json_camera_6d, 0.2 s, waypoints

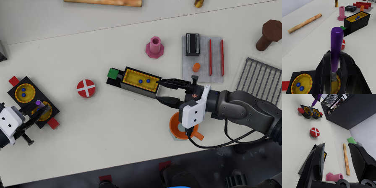R 45 -7 805, -93 -19 31, 1 -86 -51, 33. L -243 30 862, 66 -57 50, 68 73 -6, 13. Camera 958, 0 -27 -96
{"right": {"position": [0.045, -0.007, 0.805], "rotation": [-0.364, 0.471, -0.804, 0.012, -0.861, -0.509], "gripper": 0.033}, "left": {"position": [-0.243, 0.030, 0.862], "rotation": [0.328, -0.378, -0.866, 0.681, 0.730, -0.061], "gripper": 0.013}}

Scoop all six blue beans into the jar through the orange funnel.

{"right": {"position": [0.046, -0.007, 0.805], "rotation": [-0.364, 0.471, -0.803, 0.010, -0.860, -0.509], "gripper": 0.034}, "left": {"position": [-0.252, 0.036, 0.863], "rotation": [0.304, -0.390, -0.869, 0.701, 0.709, -0.073], "gripper": 0.000}}
